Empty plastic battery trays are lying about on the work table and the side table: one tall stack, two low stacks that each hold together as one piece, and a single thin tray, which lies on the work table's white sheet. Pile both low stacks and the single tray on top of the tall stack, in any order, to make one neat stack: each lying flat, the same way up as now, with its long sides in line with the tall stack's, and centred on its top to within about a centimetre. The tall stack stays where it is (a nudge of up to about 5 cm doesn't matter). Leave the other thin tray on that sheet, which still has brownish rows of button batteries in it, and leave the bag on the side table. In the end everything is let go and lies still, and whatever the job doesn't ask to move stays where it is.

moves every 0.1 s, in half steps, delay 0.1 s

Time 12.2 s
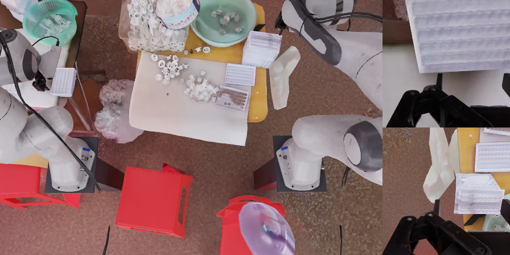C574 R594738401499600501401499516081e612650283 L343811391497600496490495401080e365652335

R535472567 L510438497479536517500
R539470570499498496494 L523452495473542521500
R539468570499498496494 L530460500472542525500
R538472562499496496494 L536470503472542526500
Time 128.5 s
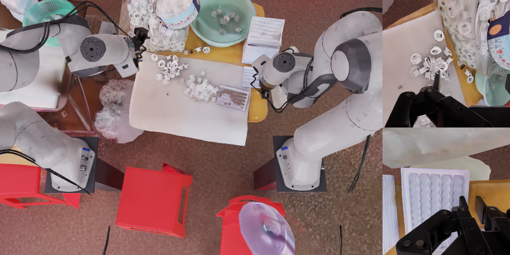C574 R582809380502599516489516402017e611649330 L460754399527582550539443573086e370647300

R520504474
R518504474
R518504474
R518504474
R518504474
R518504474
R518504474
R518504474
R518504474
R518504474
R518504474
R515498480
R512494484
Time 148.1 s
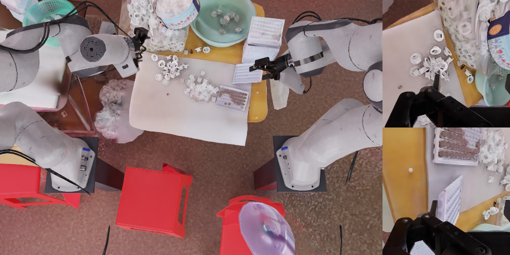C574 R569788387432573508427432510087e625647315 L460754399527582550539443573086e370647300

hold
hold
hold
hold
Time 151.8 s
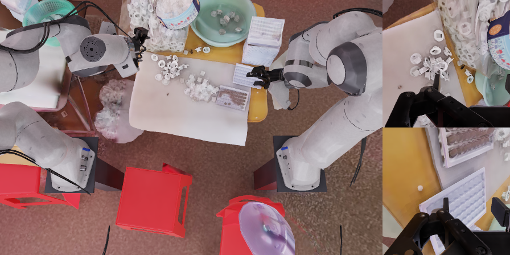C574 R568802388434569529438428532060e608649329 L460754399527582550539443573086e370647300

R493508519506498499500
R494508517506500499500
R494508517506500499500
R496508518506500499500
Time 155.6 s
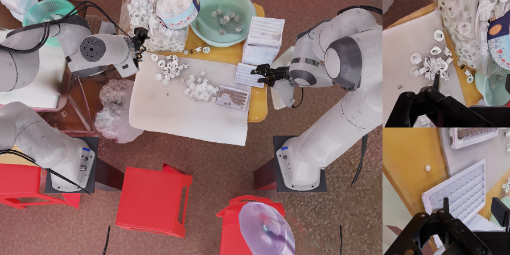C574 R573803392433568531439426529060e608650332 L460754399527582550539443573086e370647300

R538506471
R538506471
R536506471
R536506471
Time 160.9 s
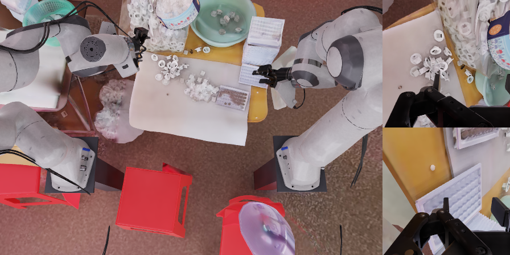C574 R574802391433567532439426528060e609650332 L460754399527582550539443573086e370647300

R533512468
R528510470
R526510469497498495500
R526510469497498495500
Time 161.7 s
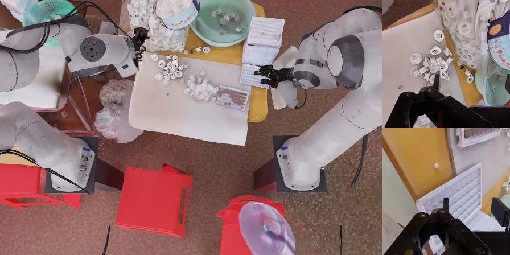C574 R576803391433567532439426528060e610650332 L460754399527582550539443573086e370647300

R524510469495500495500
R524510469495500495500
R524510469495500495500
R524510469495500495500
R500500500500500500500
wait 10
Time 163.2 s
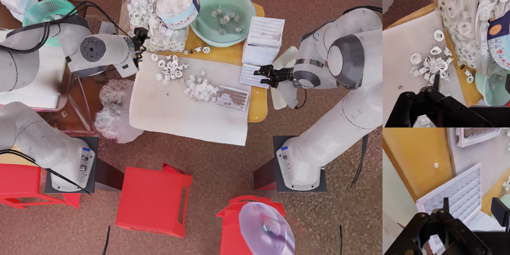C574 R576803391433567532439426528060e610650332 L460754399527582550539443573086e370647300

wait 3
R502502498
R505502497
R507504495
R507504493
R511504491
R514504490
R518504488
R520504487
R522504485
R525504481
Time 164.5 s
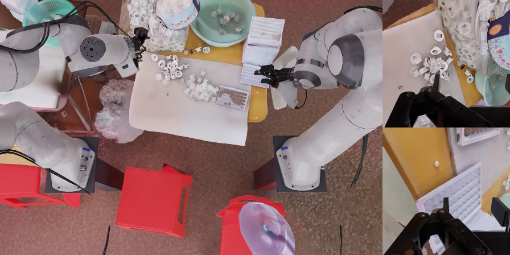C574 R576802392433566533440425528060e610650332 L460754399527582550539443573086e370647300

R525504479
R525504477
R526504475
R528504474
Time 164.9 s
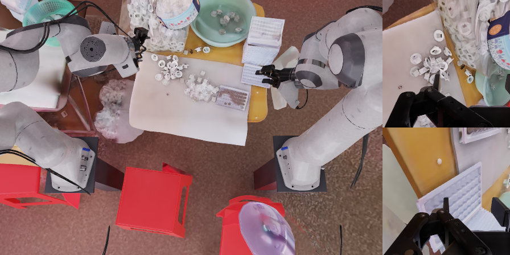C574 R577803392433566533440425528060e610650332 L460754399527582550539443573086e370647300

R528504474
R528504472
R524504473
R522504475
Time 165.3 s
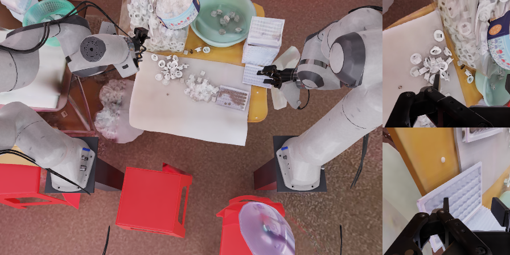C574 R579803391433566533440425528060e611650332 L460754399527582550539443573086e370647300

R518504474
R518504474
R518504474
R518504474
R516504474
R516504474
R516504474
R516504474
R516504474
R516504474
R516504474
R513500478
R513494482
R510490485
R508486489
R507484491
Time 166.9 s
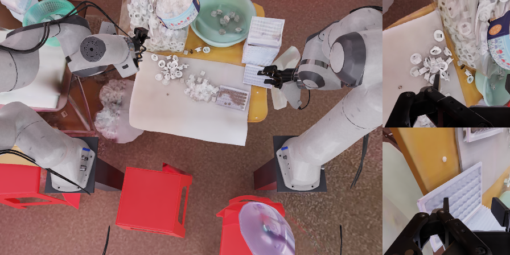C574 R579803391433566533440425527060e611650332 L460754399527582550539443573086e370647300

R507478493496498497500
R513474492495492493500
R515466492491488489500
R519462495492486487500
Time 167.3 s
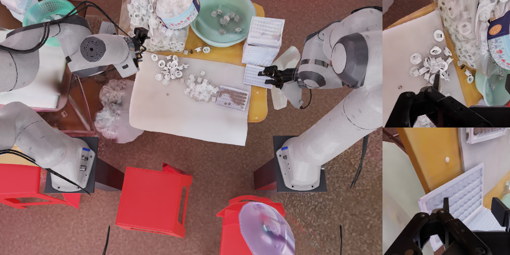C574 R581803390434568530437427526060e612649331 L460754399527582550539443573086e370647300

R518456498494486485500
R518458498494486485500
R519462496494486485500
R521474495496486485500
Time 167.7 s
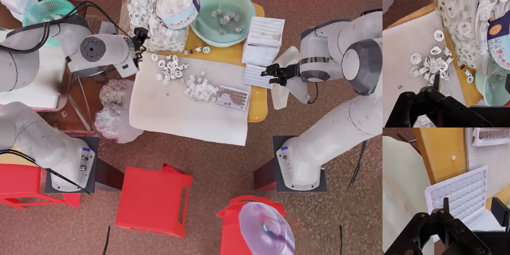C574 R584800389437575521428434523060e616648326 L460754399527582550539443573086e370647300

R523482493496488487500
R525492491496490487500
R525498491496492487500
R519496495497494492500
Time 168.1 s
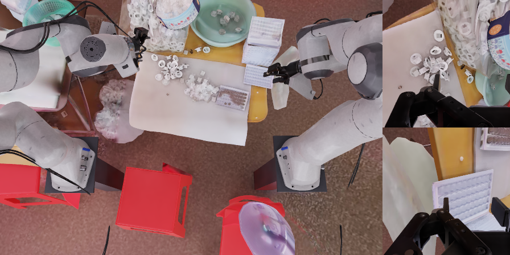C574 R587800388441580514422440518060e619647323 L460754399527582550539443573086e370647300

R513498496497496494500
R512500498
R510504499
R510506501
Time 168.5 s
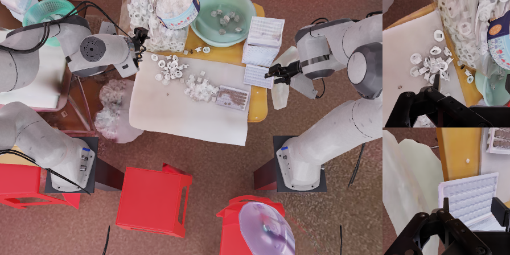C574 R588801387443581511420442516060e618648324 L460754399527582550539443573086e370647300

R508508503
R505508507
R503504508
R499500508
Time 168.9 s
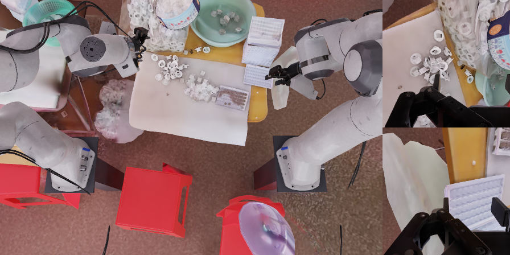C574 R589803386444582510420443517060e617648325 L460754399527582550539443573086e370647300

R497494508
R495492507
R495490509
R495490509
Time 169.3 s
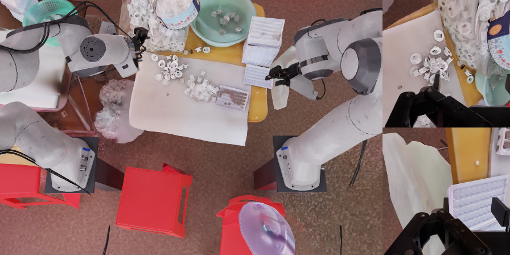C574 R590803387445583510419444517060e616648326 L460754399527582550539443573086e370647300

R495490509
R495490507
R495490507
R495490507
R495490505
R495492505
R495492503
R495492503
R495492503
R495492503
R495492503
R497492504
R497492504
R497492504
R498492502
R498494502
R498494502
R498494502
R500494502
R500494502
R500494500
R500494500
R500494500
R500494500
R500498500
R502502500
R504506499
R506510497
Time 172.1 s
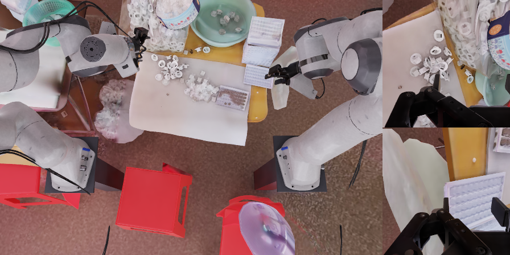C574 R589803387444582511420443517060e616648326 L460754399527582550539443573086e370647300

R506514497
R508518497
R508522497
R508524497
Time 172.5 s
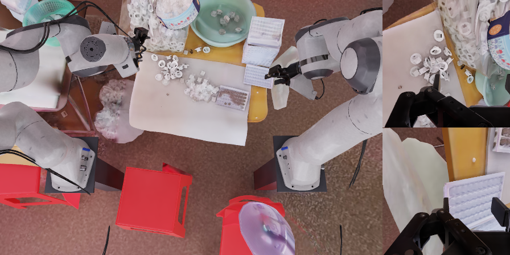C574 R589803387443581512420442517060e615648327 L460754399527582550539443573086e370647300

R508524499
R506526501
R504524503
R502524502
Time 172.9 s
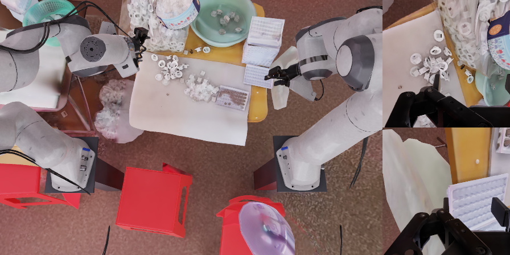C574 R589805387443581512421441517060e614649329 L460754399527582550539443573086e370647300

R500524502
R498524502
R496524501
R494524499
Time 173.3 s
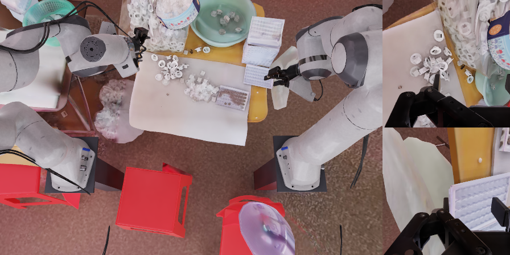C574 R589806388442581513421441517060e612650332 L460754399527582550539443573086e370647300

R492524499
R492524499
R492524499
R492524499
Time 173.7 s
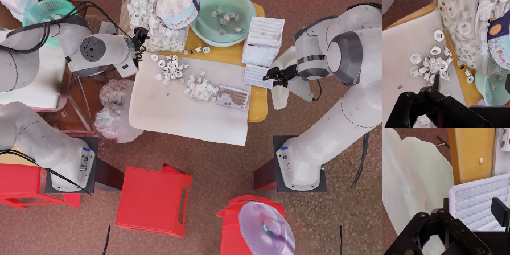C574 R588808388442581513421441517060e610650334 L460754399527582550539443573086e370647300

R492524499
R492524497
R492524497
R492524497
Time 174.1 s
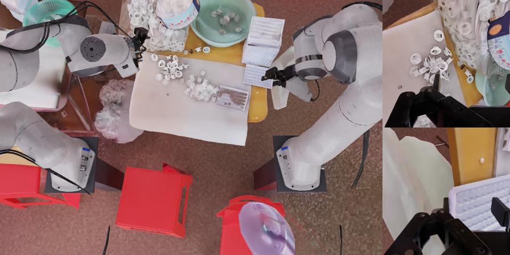C574 R587809388442581513421441517060e608651335 L460754399527582550539443573086e370647300

R492524497
R492524497
R496522497
R498520498
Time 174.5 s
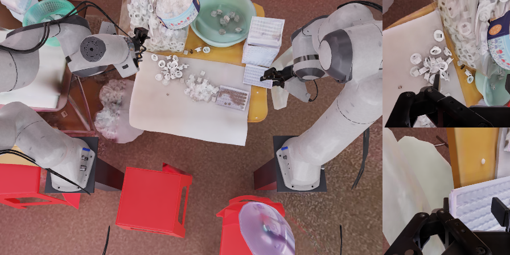C574 R585811388442581513421441517060e606652337 L460754399527582550539443573086e370647300

R499516496
R499514496
R499514496
R499514496
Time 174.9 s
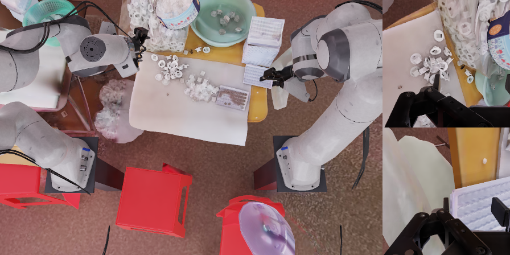C574 R585811389443581512421441517060e605653338 L460754399527582550539443573086e370647300

R499514494
R499514494
R499512494
R499512494
R499512494
R499512494
R499512494
R501512496
R500510498
R502506500
R502504500
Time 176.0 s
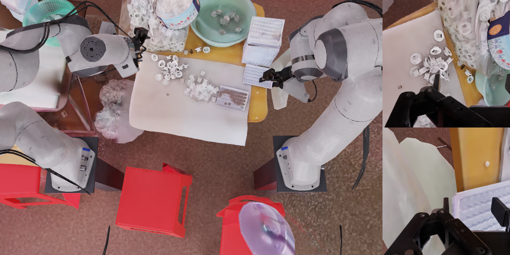C574 R585813388443582511420442517060e604653339 L460754399527582550539443573086e370647300

hold
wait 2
R500500500500500498490
R500500500500500498490
R502500500500500498493
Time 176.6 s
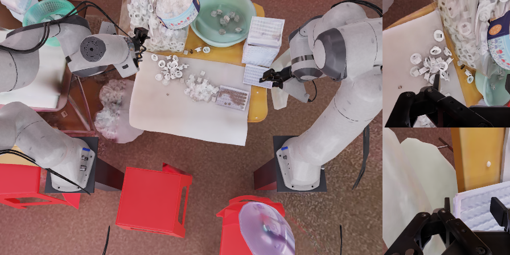C574 R585813388443582511420442517054e604653339 L460754399527582550539443573086e370647300

hold
hold
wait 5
R502500498500500498460
R502498498500500498460
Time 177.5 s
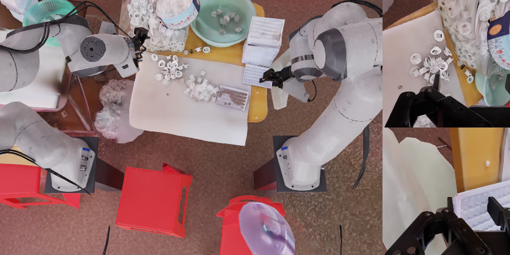C574 R585813388443582511420442517050e604653339 L460754399527582550539443573086e370647300

R504494499500500498460
R509492495498500498460
R513490492498500498460
R518486488498500498460
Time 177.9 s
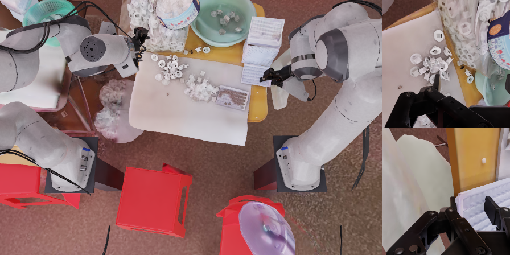C574 R584811389443581512420442516042e605652338 L460754399527582550539443573086e370647300

R518480486496500497460
R518474484496500497460
R518470484496500499461
R517468482498502502463
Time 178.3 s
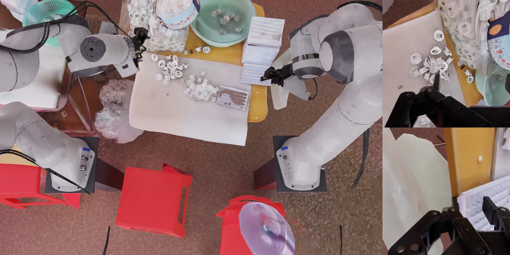C574 R585809390443581512420442516037e607651335 L460754399527582550539443573086e370647300

R513464482497502506464
R511462481499502510466
R508462483500502514468
R504462482500502516471
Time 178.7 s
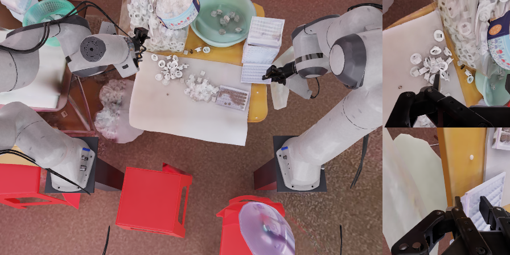C574 R585805390442580513421440515029e611650331 L460754399527582550539443573086e370647300

R500462482499502520473
R498460482499500522475
R494460483501500524477
R492462483501500524479
